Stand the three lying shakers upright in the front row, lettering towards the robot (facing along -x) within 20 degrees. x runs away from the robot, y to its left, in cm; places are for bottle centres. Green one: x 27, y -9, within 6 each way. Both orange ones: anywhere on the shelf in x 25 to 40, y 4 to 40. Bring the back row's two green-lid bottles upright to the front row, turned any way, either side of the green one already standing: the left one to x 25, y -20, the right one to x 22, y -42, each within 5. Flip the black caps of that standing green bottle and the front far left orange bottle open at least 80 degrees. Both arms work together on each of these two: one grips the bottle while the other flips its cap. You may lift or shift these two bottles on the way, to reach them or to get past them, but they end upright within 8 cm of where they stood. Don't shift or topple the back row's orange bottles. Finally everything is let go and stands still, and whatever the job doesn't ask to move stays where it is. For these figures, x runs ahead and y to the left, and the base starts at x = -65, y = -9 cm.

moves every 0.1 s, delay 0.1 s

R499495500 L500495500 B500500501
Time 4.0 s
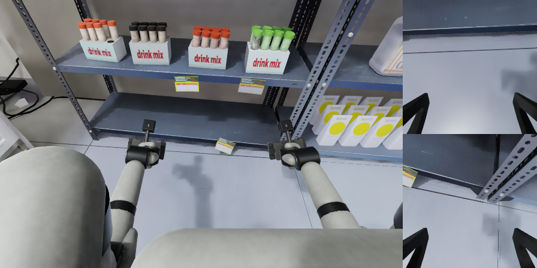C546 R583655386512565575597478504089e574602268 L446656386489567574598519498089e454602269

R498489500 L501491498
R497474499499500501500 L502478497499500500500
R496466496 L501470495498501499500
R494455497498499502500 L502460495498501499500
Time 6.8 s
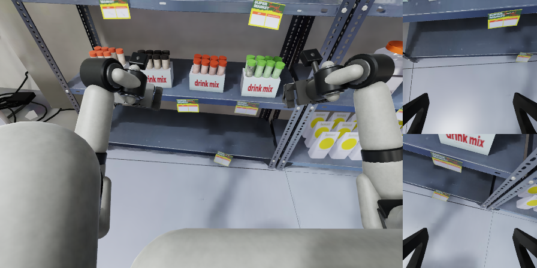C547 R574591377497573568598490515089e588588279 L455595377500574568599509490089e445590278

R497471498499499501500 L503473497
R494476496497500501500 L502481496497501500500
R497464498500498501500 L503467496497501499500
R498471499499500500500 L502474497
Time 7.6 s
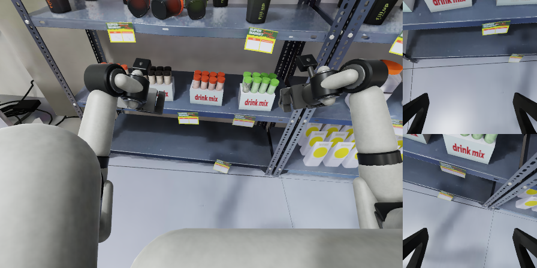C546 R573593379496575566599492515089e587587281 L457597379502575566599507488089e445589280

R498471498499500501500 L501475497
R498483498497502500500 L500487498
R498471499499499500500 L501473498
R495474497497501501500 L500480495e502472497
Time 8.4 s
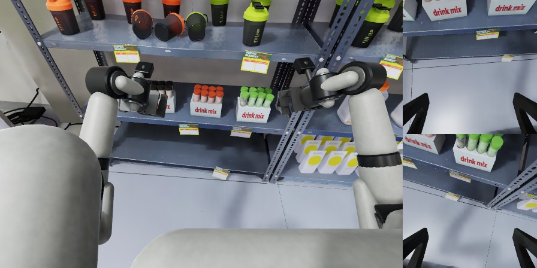C545 R573595378494576565598494516089e588587281 L460599379505576565599505487089e447590279

R495475498498500501500 L498481495497500501500e503473497
R496484498497502500500 L499488497
R497471498499499500500 L503474497498500499500
R494476496497500501500 L503479495
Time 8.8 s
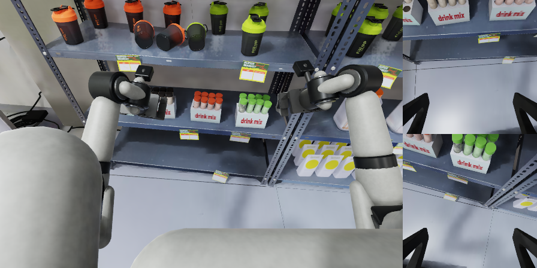C547 R569598377493577563599496516089e585588280 L458604378505578563599505486089e444591279

R498464498500498501500 L504465498498501499500
R498470499499500501500 L501473498
R498482498497502499500 L500485499
R498470499499499500500 L499475498
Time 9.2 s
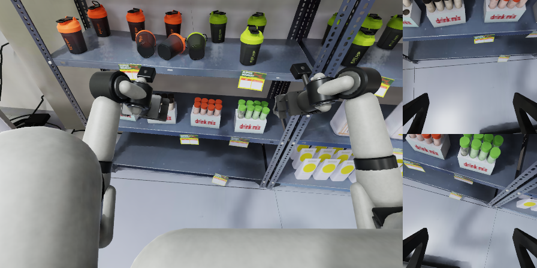C546 R568602378494577563599495516089e583592281 L457607380506577564599504485089e443595280

R495474497497500501500 L501481494e507475496
R497463498500498501500 L503466496498501499500e505470502
R498470498499500500500 L504475496
R497483497497502499500 L500487498
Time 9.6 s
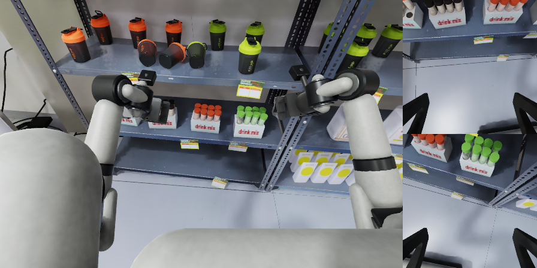C546 R573601375490578561598498519089e591591278 L466606375508578562599502485089e452594276

R498470499499500500500 L499474498
R493474497497500501500 L500482494497500500500e506474497
R495467496500498502500 L503467496498501499500e505469503
R497474496498501501500 L503474497
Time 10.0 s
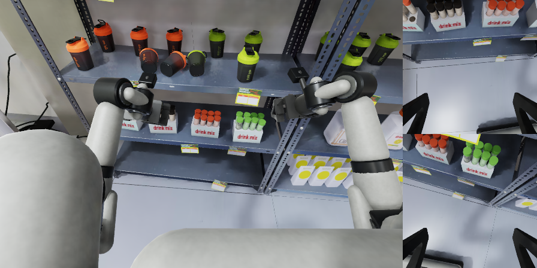C546 R567601378489579561598499520089e586590281 L461607378507579561599502485089e447592279

R494469494498500501500 L503464497498501499500
R492472489503498503500 L504460494500502499500
R488475485507495505500 L505458492502503498500
R487494480511493507500 L506475487507505497500
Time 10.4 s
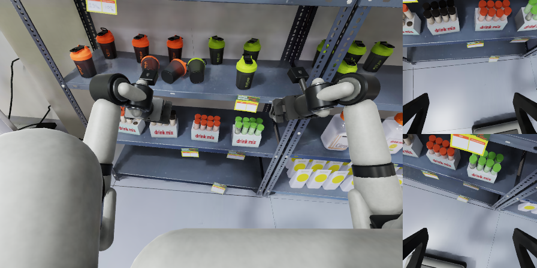C546 R565599370485573566598502520089e586594269 L465602374514577562598499479089e443594275

R487507475513491507500 L509490481509507495500
R487512472513490507500 L510508475511508494500
R488514473513491507500e514504443 L510515474512508494500
R489514474513491506500e518494445 L511517473512509494500e483505442
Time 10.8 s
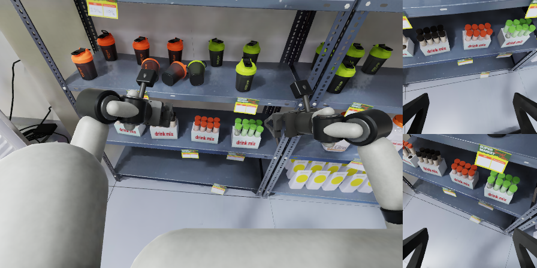C545 R560601365466555577593507536089e600591254 L470598368527562574595494470089e439593262

R486514473513491507500 L510516474512509494500e488503443
R486513473513491507500 L512516473512509494500
R487514473513491506500 L513516472512509494500
R488515473513491506500e496498465 L511516472512509495500
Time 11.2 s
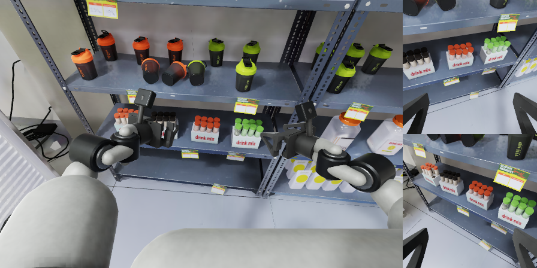C545 R554603355450531581586507550089e608585236 L476601360543539581590492457089e431591241

R487514473513491507500e488506467 L511517473512509495500e494489464
R489512475513492508500 L514517472512510493500
R488511477514492508500 L513515474512509493500
R492509486507495505500 L504512485506504496500
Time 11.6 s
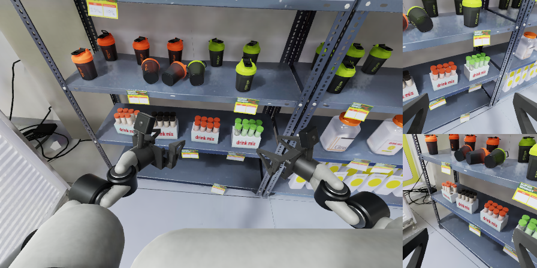C545 R548606345437507577578502563089e606585227 L481604350557518580582496443089e426585229

R496506490505497503500e499498498 L505510486505504496500
R495501491508496503500e501498501 L508507486508505495500e500497493
R493505489507495503500 L507510484507504495500e499496495
R497505494503498502500 L504510489503503498500
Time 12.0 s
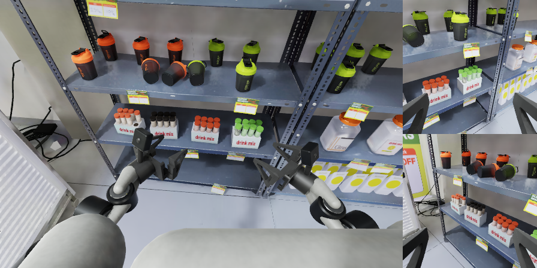C545 R546609340432498574574501568089e605586224 L484606345562504578579497438089e427586225

R499499498 L504506492503503499500
R498500498501499501500e505495506 L504506492503503498500
R498499498502499501500e507493508 L504506492503503498500e497496502
R500502499501500500500 L503506492503502498500e496495503
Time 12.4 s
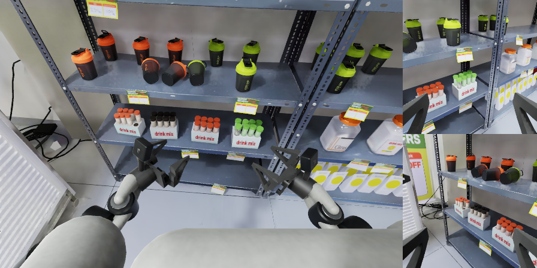C545 R545610339431495572572500569089e605586225 L485607342565498576576498435089e428586225

R501499501502500501500 L503506493503502499500
L502504495503502499500
Re507493508 L503503495503503499500
R499498502e507493507 L501502497e497497504
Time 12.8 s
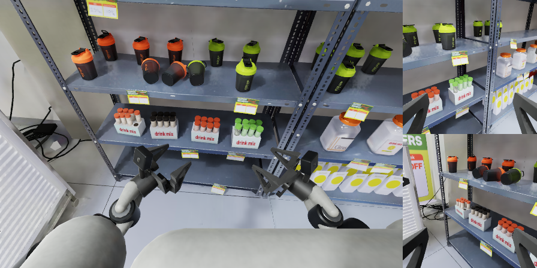C545 R545609338431492572572500570089e606585226 L487608339568493573573501432089e427586225

R502499503 L500502499e496496504
R502499502
L499502501
L499502500
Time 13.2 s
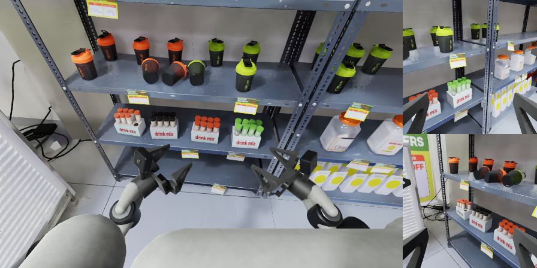C545 R545610338430492571572500570089e607584227 L487608339568492572573501431089e427585225

L499502500
hold
hold
hold
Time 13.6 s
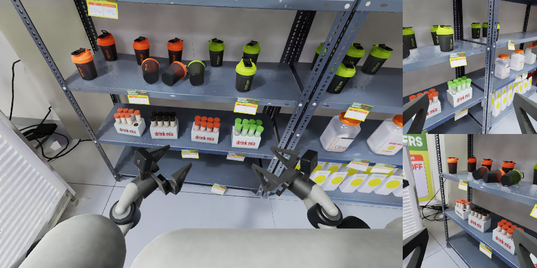C545 R545609339431492572572500569089e607584228 L487609339568492573573501432089e427585226

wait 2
B505501499
B510501497
B515501496
B518502496
B519502495
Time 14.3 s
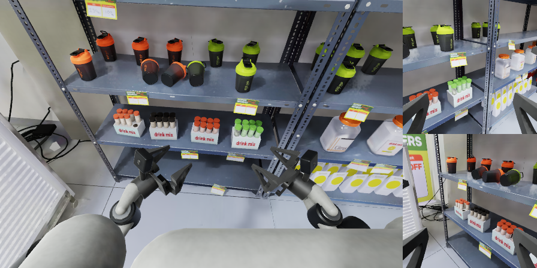C545 R545609340431493572572500569089e607584229 L487609340568493573573500432089e427585227

B519502495
B519502495
B519502495
B519502495
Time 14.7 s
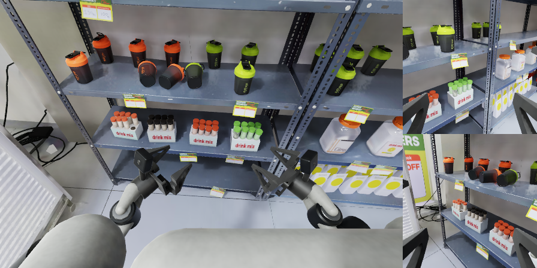C546 R545614338432493573573500568089e606589226 L487613339569493572572500431089e425590227

B519502495
B519502495
B520502495
B520503495
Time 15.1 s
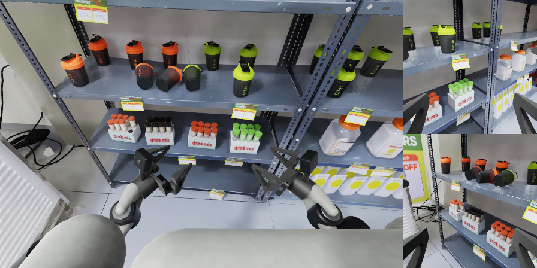C546 R547611338431493572572500569089e609586227 L489611338568493573573500432089e428587225

B520503495
B519503495
B519502495
B519502495
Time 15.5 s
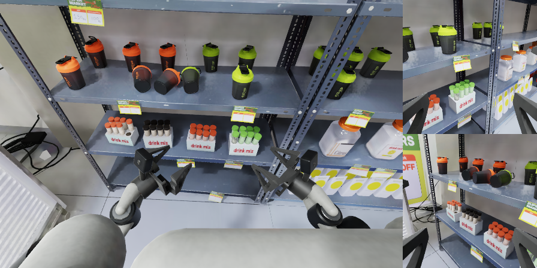C546 R544612340431493572572500569089e607587228 L486612340568493573573500432089e426588227

B519502495
B519502495
B519502495
B519502495
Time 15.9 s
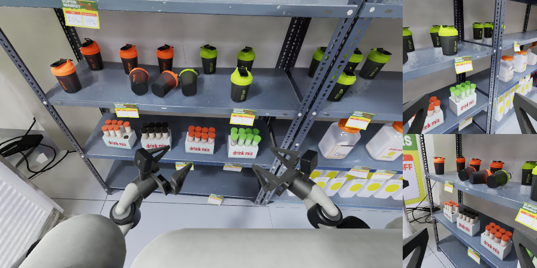C546 R543617342431493572572500569089e605591231 L485616342568493573573500432089e425592229

B519502495
B519502495
B519503495
B519503495
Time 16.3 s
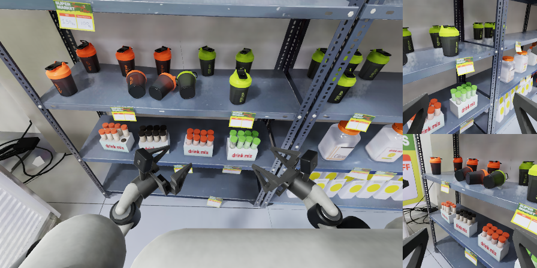C546 R548612332432493573573500568089e609587220 L490611333569493572572500431089e428588221

B519503495
B519502495
B519502495
B519502495
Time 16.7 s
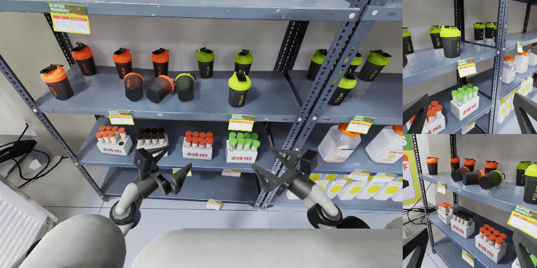C546 R543615339431493572572500569089e605589228 L485614339568493573573500432089e425590226

B519502495
B519502495
B519502495
B519502495
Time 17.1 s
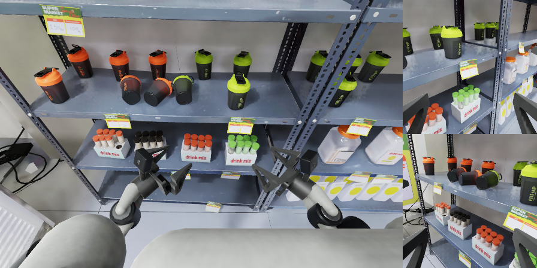C545 R539613342432493573573500568089e600587229 L481612342569493572572500431089e420588230

B519502495
B519502495
B519502495
B520502495
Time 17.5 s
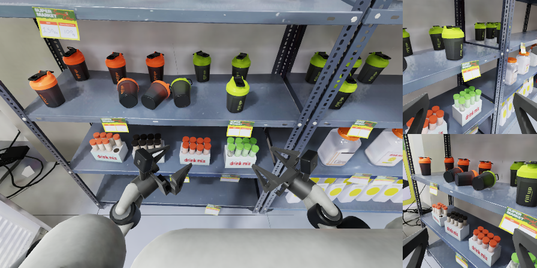C546 R544614344431493572573500569089e606588232 L486613344568493572573500431089e426589231

B520502495
B520502495
B519502495
B519502495
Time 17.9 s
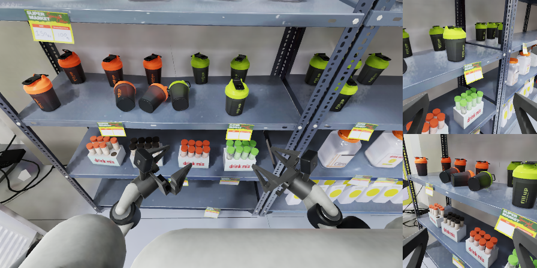C545 R546611342431493572572500569089e608586230 L488611342568493573573500431089e427587229

B519501495
B519501495
B519501495
B519501495
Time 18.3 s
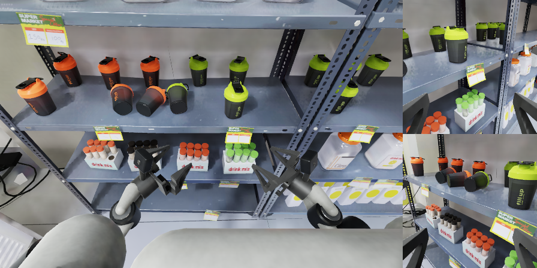C546 R550614341431493572573500569089e612589229 L492614341569493572573500431089e432590228

B519501495
B519501495
B519501495
B519501495
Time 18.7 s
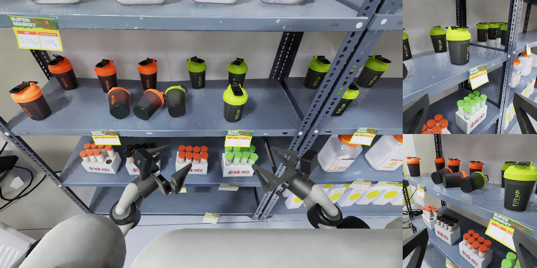C546 R546613338431493572572500569089e608588227 L488612338568493573573500432089e428589225

B519501495
B520500495
B520500495
B520500495
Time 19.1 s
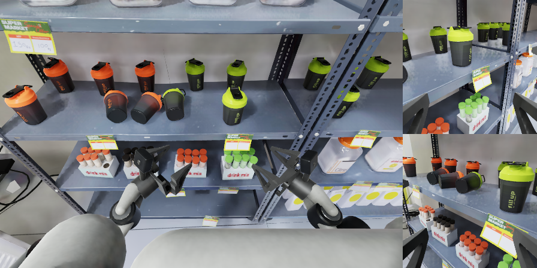C546 R543610339432493573573500568089e604585227 L485610340569493572572500431089e423586227

B519500495
B519501495
B519501495
B519501495
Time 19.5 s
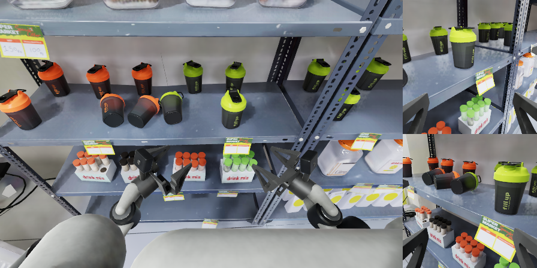C546 R550614342430493571572500570089e614589231 L492613341567493574574500432089e433590227

B519500495
B519500495
B519500495
B520500495
